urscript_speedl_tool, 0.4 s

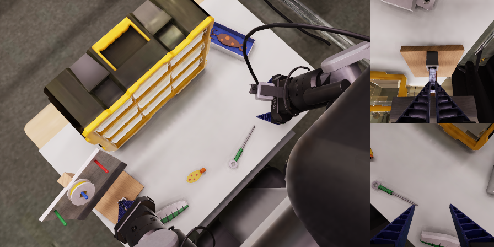R 212 921 237, -51 86 4, 6 0 100, 67. L -169 930 -42, -44 84 33, -60 0 -80, 10. Camera 1016, 0 98 19, 100 0 0

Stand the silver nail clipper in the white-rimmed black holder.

speedl(in_tool([0.000, 0.000, 0.000, 0.00, 0.00, 0.00]), a=5) # right
rq_move(90) # right
speedl(in_tool([0.010, 0.000, 0.015, 0.00, 0.00, 0.00]), a=5) # left
rq_move(255) # left
